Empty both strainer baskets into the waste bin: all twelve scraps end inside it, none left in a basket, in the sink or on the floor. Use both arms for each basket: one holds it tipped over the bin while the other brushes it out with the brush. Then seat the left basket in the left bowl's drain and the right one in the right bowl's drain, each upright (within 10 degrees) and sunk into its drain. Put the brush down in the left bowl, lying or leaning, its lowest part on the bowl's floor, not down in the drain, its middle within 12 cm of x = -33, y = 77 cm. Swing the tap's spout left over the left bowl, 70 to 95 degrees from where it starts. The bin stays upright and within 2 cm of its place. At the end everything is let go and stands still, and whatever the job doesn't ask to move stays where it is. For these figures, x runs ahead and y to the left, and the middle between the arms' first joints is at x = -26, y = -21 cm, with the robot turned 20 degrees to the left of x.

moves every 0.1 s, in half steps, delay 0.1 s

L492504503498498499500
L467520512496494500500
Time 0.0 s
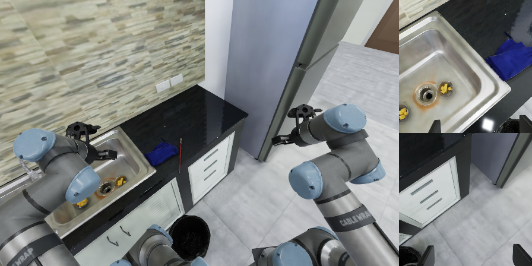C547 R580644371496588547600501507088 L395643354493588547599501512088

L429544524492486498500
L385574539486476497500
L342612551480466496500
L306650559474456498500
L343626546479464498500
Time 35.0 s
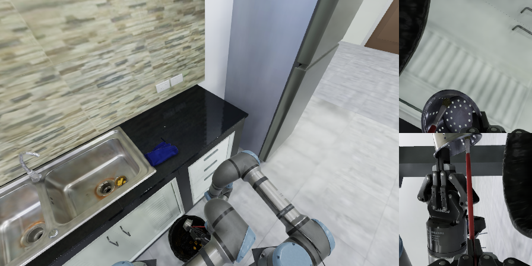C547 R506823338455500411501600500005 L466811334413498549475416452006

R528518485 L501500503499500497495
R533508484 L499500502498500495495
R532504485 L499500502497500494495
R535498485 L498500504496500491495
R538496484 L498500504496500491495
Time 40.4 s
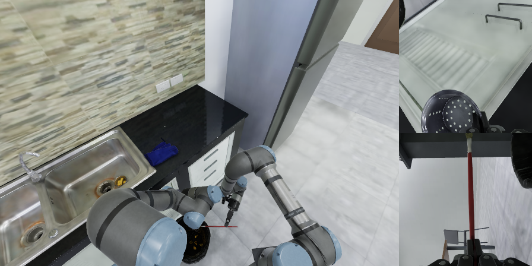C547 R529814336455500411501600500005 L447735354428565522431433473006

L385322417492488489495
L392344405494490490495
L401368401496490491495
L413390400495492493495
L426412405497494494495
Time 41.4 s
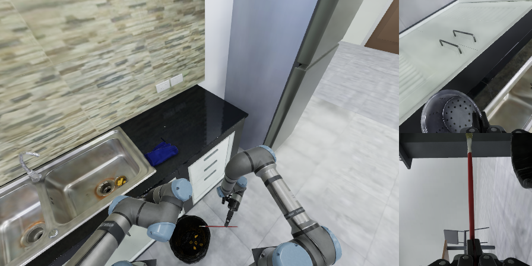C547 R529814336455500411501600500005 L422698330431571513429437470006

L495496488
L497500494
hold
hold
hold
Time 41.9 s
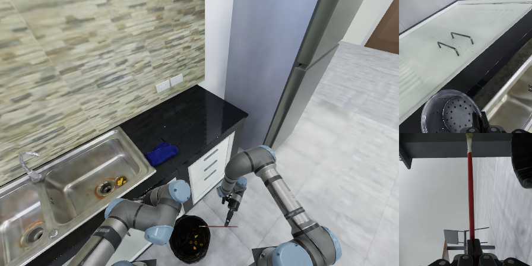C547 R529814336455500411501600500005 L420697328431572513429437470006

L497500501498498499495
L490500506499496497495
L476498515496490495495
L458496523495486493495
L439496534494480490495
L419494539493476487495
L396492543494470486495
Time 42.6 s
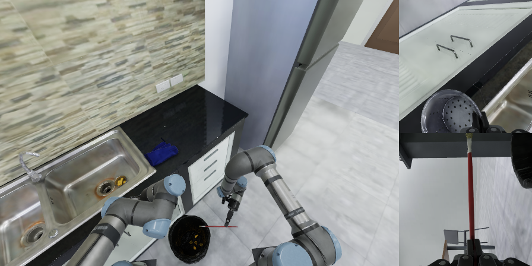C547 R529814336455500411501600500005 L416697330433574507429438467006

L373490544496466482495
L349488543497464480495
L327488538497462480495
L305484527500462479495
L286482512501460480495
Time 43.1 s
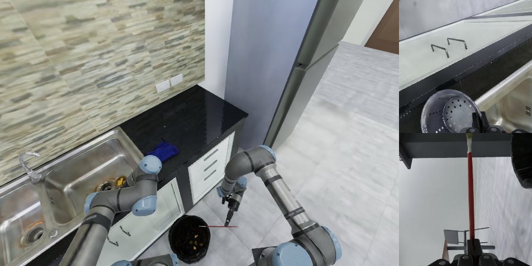C547 R529814336455500411501600500005 L396696337440580494430444457006

L271480493505460482495
L259478473506462485495
L253476449507462486495
L253474429508464489495
L312478437506474492495
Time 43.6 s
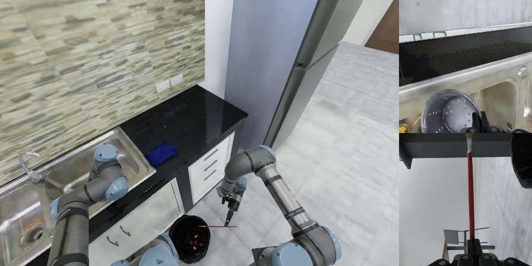C547 R529814336455500411501600500005 L362693335450585484435451442006

L317478422507476495495
L324478410508476497495
L321476393507476499495
L325476381506476501495
L341476378506478501495
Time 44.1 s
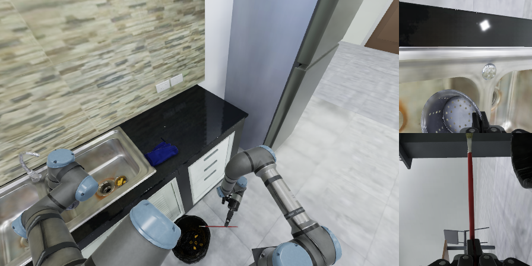C547 R529814336455500411501600500005 L334690323455587480443455431006

L362478385504482502495
L390480399504486502495
L420486424502490501495
L449490451502494501495
L469494473
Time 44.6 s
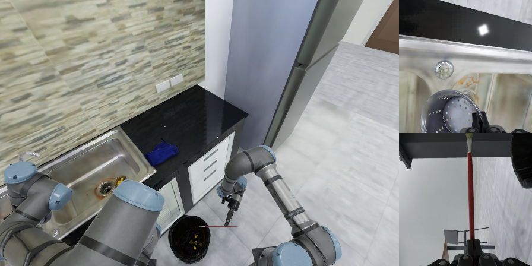C547 R529814336455500411501600500005 L315687307457588478449457426006

L484496487
L491496495
L495498497
L496498500
hold
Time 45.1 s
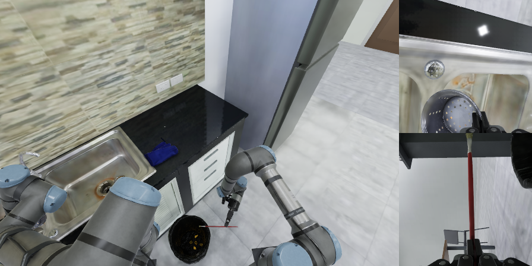C547 R529814336455500411501600500005 L312687304457588478450457425006

hold
hold
L495504502500498500495
L477516506505494496495
L449534511509488491495
L414558518515482485495
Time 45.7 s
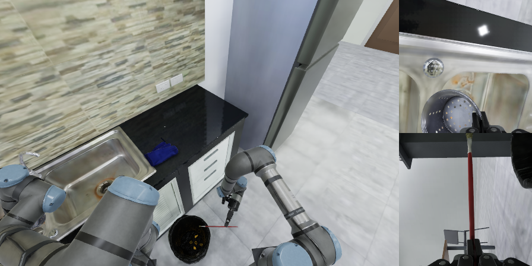C547 R529814336455500411501600500005 L311687304457588478451457424006

L382588522520474479495
L353620522526468473495
L333654521528462467495
L321684514532456465495
L362650509526466473495
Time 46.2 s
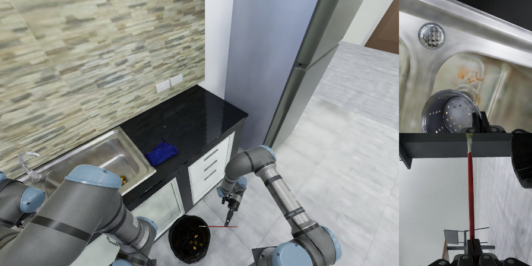C547 R529814336455500411501600500005 L292701308470594483458471414006

L364670501527462471495
L369686495525460470495
L370708490527456467495
L377720485527456467495
L394712483525458470495
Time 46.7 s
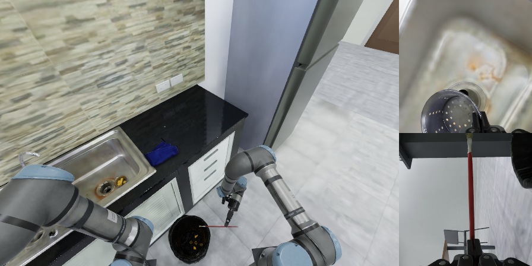C547 R529814336455500411501600500005 L270728308488599493474490404006

L417686481520464474495
L442642485515472481495
L465594489509482487495
L481556492506490492495
L491530495503494495495
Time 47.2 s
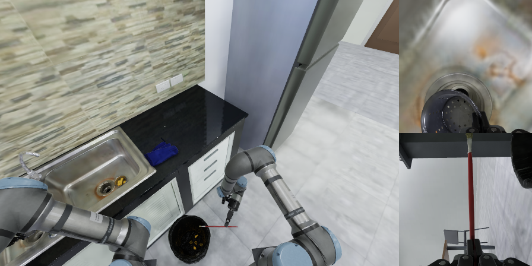C547 R529814336455500411501600500005 L258753306501600502490502401006

L496516498
L500508500
L502504501
hold
hold
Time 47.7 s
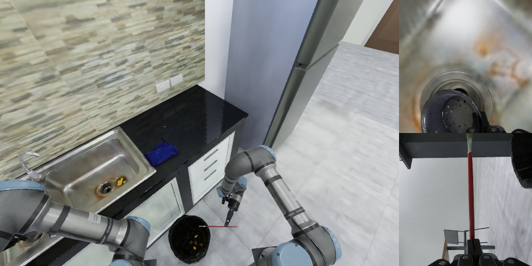C547 R529814336455500411501600500005 L257756305503600503492503400006

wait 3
L500510500
L500520500
L500528500
L502536501
L502530501
L502530501
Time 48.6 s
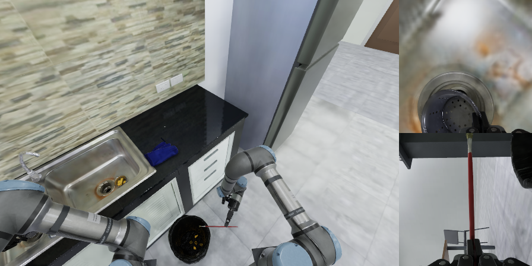C547 R529814336455500411501600500005 L257758305503600503492503400006

L502530501
L502528501
L502524501
L500520500
L500518500
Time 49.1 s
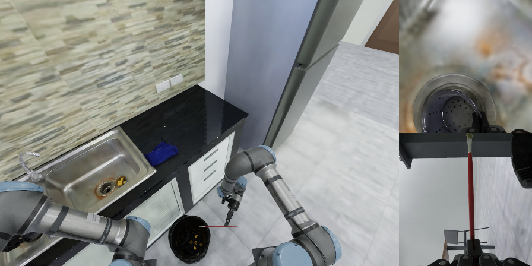C547 R529814336455500411501600500005 L257762305503600503492503400006

L500518500
L500518500
L500516500
L502512501
L502508501
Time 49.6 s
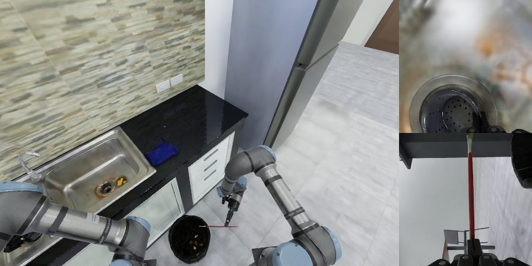C547 R529814336455500411501600500005 L257765305503600503492503400006

L502504501500500500514
L502502501500500500513
L500498500500500500513
L501494498500500500513
L500486500
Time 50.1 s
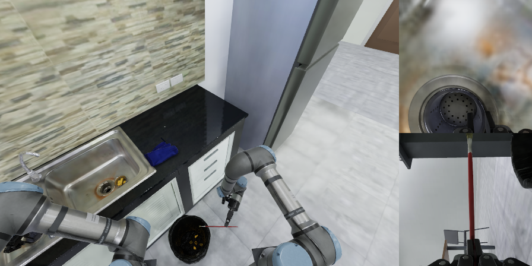C547 R529814336455500411501600500005 L257765305503600503492503400018

L500476500
L500466500
L498456499
L498464499
L496472500
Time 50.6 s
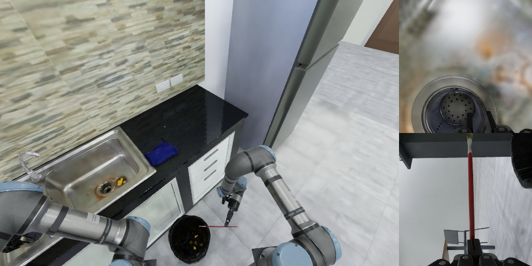C547 R529814336455500411501600500005 L258763305503600503492503400019

L496480500
L496486500
L497490501
L498492499
L498492499
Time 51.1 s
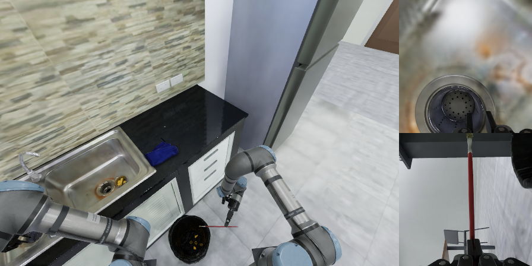C547 R529814336455500411501600500005 L258760305503600503492503400019

L498496499
hold
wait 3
L509486505503500499500
L533448515505500498500
L570392530511498497500
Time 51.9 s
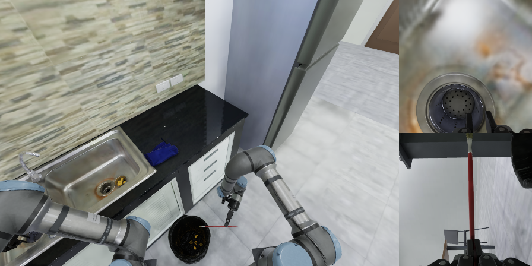C547 R529814336455500411501600500005 L258759306503600503492503400019

L617338548517496493500
L666294562521494491500
L642330552518496491500
L672320556519496490500
L691324558521494491500
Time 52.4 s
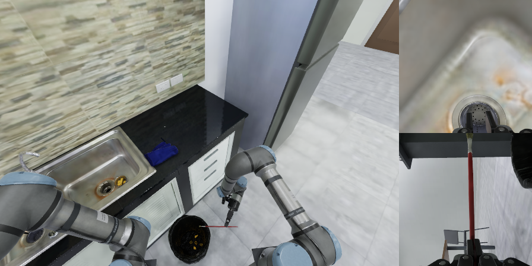C547 R529814336455500411501600500005 L274736312505599511494511401019

L657364546515496492500
L670368546515496492500
L659388541515496492500
L638410534513496493500
L601438523510498494500
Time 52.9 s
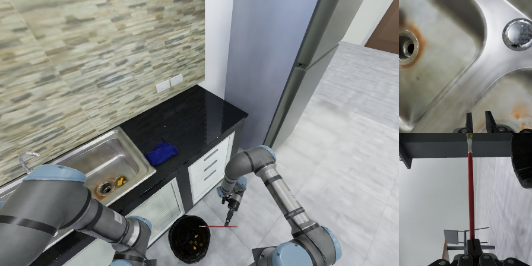C547 R529814336455500411501600500005 L298714319509598520497520402019

L562464515506498497500
L535484507
L518494505
L510498503
L506500501
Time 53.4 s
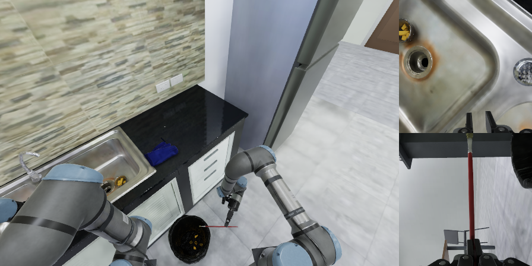C547 R529814336455500411501600500005 L308708321510597523498524403019

L504502502
hold
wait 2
L502510517500504500500
L517536566502518496500
L545574634504536493500
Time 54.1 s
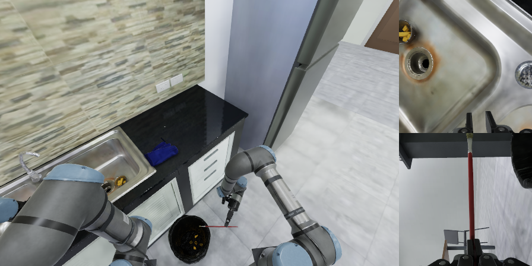C547 R529814336455500411501600500005 L309708322511597523498524403019

L583616704504558488500
L575600680505550491500
L614626713504562488500
L591596658504546493500
L631620684503556490500
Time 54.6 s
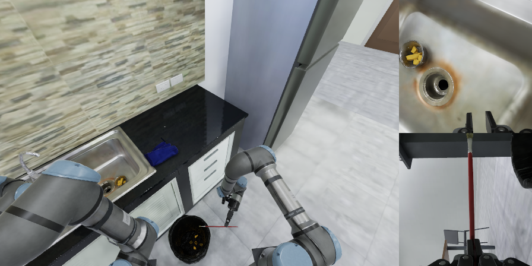C547 R529814336455500411501600500005 L319722347521595521476526407019

L662634691504560488500
L636610653503550490500
L646610644503548490500
L621588609502538492500
L589562576501528494500
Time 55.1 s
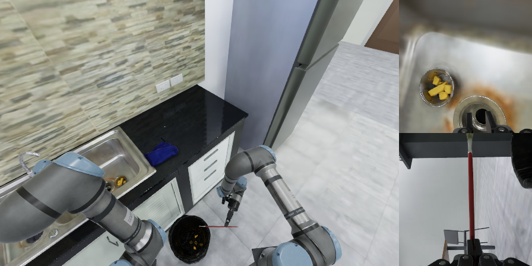C547 R529814336455500411501600500005 L340739372531594516453530417019

L556540548500518496500
L530520525501510498500
L513510514
L503504506
hold
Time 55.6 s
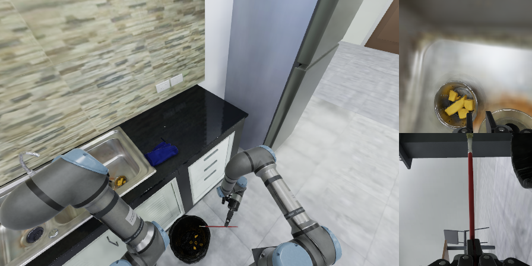C547 R529814336455500411501600500005 L349745379534593513446531422019

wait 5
L502510501
L505520503
L509530505
L513536505
L517540507
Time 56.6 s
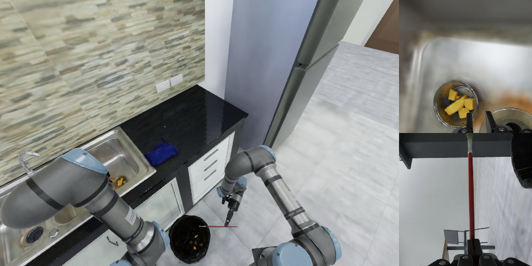C547 R529814336455500411501600500005 L349747380534593513446531422019

L517542507
L518542505
L518542505
L516532504
L514532503
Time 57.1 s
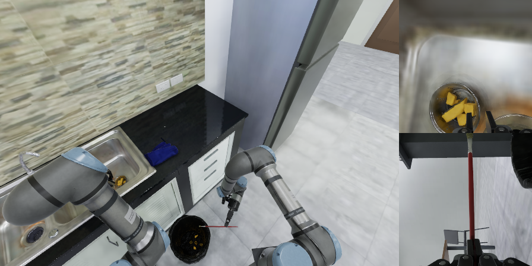C547 R529814336455500411501600500005 L351753381534593513446531422019

L514530503
L512528502
L512524502
L511520501
L511520501
